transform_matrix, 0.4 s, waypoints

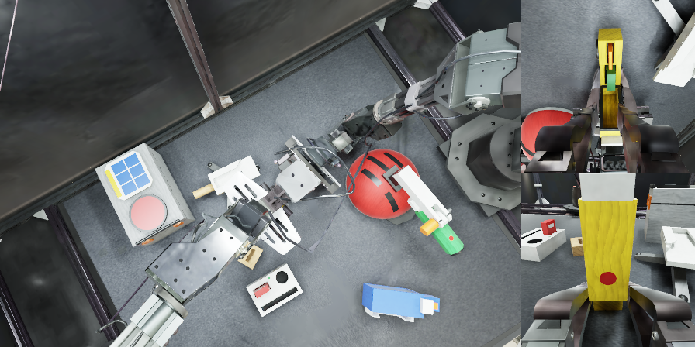R 178 -24 21, -18 97 -15, 98 19 0, 29. L 168 0 118, 9 -40 -91, 98 18 2, 18. Camera 131 52 753, 15 -8 -99, -51 -86 0
right matrix: -0.033 0.982 -0.184 0.178 0.148 0.187 0.971 -0.024 0.989 0.005 -0.151 0.021; gripper: 0.029
left matrix: -0.157 0.983 0.094 0.168 0.898 0.182 -0.400 0.000 -0.410 0.021 -0.912 0.118; gripper: 0.018

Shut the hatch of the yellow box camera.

right matrix: -0.034 0.982 -0.184 0.178 0.148 0.187 0.971 -0.024 0.988 0.006 -0.152 0.021; gripper: 0.000
left matrix: -0.150 0.981 0.120 0.184 0.833 0.190 -0.520 -0.069 -0.533 0.022 -0.846 0.151; gripper: 0.000
